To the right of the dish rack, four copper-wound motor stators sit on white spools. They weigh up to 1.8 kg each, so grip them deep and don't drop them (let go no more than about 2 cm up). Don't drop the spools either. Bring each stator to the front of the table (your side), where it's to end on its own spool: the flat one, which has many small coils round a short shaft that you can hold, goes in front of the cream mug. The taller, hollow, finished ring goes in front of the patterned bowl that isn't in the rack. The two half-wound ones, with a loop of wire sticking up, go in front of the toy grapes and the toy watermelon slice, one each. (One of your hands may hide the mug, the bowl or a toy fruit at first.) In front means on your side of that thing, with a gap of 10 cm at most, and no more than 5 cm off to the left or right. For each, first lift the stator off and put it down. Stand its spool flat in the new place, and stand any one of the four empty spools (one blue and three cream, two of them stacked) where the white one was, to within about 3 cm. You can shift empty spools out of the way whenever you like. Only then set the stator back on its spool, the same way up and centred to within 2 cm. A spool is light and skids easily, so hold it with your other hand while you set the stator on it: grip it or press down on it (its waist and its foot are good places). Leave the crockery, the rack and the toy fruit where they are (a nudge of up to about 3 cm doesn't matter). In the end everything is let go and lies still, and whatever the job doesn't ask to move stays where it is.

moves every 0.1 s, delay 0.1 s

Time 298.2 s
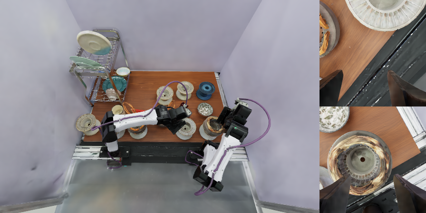C560 R598680337535571561587500450057 L520697333536589528561500421057

L458489506501488499500
L456491506501487500500
L447495505500486502500
L456495505501488502500
L455494504501488501500
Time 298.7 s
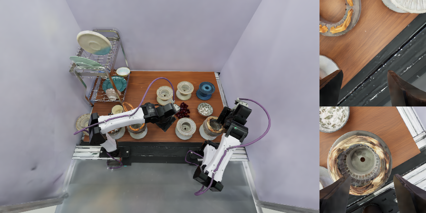C560 R598680337535571561587500450057 L506692336533589532571499430057

L453497504501488502500
L445500504500486503500
L454499504500488502500
L455499504500488502500
L454501503500488502500
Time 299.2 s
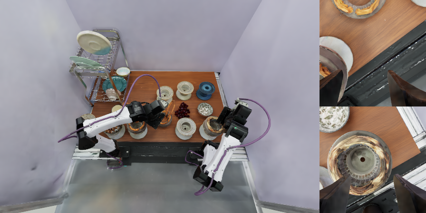C560 R598680337535571561587500450057 L492688338530588537579498439057

L447504504499486503500
L454504502499489503500
L454503502500489503500
L454505502499489503500
L447508502499488504500
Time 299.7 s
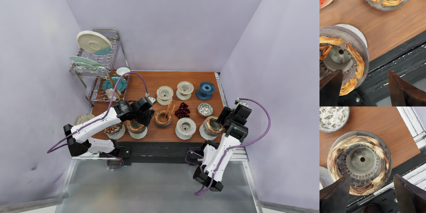C560 R598680337535571561587500450057 L477686340526587541587498450057

L456507501499490503500
L457507499498492503500
L457509500498492503500
L451511501497491503500
L459511499497493503500
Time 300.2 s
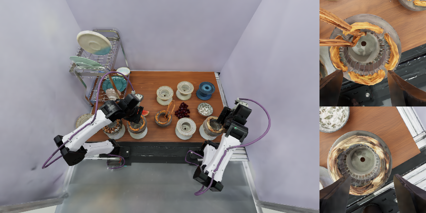C560 R598680337535571561587500450057 L461686344519587545594498466057

L461509497497495502500
L462511498497496502500
L455513500496494502500
L463512499497495502500
L466510498497497502500
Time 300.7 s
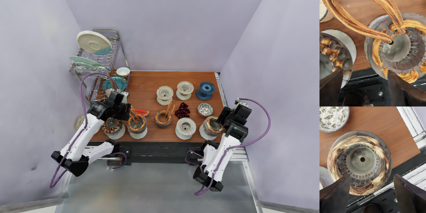C560 R598680337535571561587500450057 L443686347510587548598498482057

L466511499496498501500
L459511501496495500500
L466511500497496500500
L470512499497498500500
L471512501497499499500
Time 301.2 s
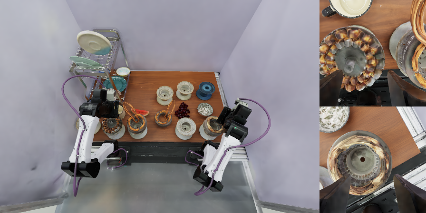C560 R598680337535571561587500450057 L427687349502587548600500496057

L463512504497496498500
L470512504498497499500
L472512506499498499500
L471512509501498499500
L462512511502495498500
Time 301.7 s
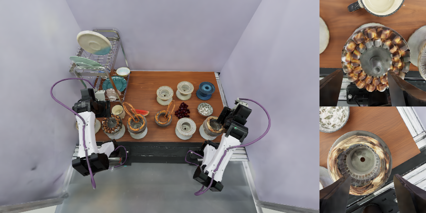C560 R598680337535571561587500450057 L415689349498589545600500505057

L468511510502496499500
L470516510502497499500
L471518510502497500500
L464523509502494499500
L471521507501494499500
